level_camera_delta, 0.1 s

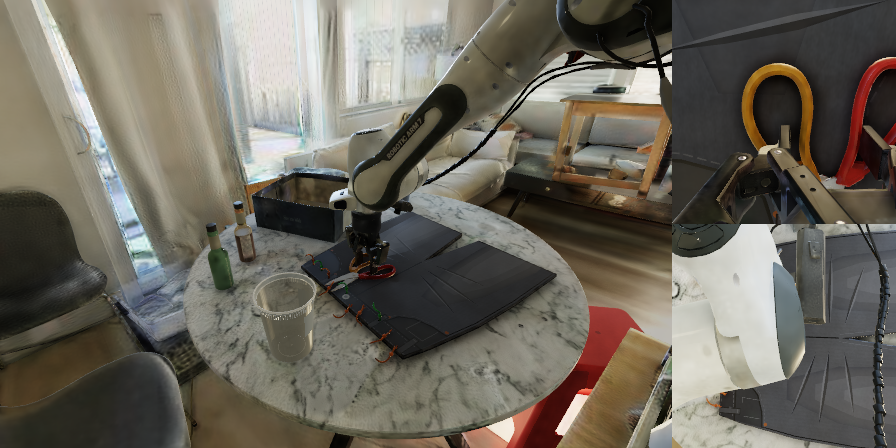R 63 485 710, 0 100 0, 60 0 -80, 54. Camera 515, -1 45 89, 100 3 0

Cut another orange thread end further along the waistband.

R532502523500500500499
